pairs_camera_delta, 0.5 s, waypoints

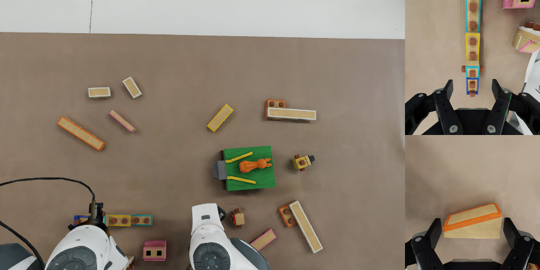R 12 288 821, -3 15 99, 60 -79 14, 84. L -284 248 707, -27 14 95, -2 99 -15, 70. Camera 864, 2 -15 -99

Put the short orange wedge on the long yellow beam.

R: position x=+0 y=+0 z=-3 rotation rx=+0.3 ry=+0.2 rz=-0.2 grip=-1 | L: rotation rx=+0.1 ry=-0.1 rz=+0.1 grip=+1
